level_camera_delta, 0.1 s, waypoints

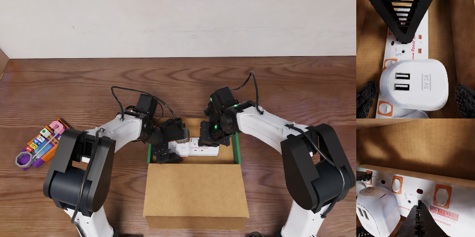R 71 772 345, -47 88 2, 88 47 -2, 0. L -5 768 329, 67 74 -1, 1 -2 -100, 88. Camera 818, -1 87 50, 100 1 0

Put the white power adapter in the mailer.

R500508491498499499500 L507502498500501499501
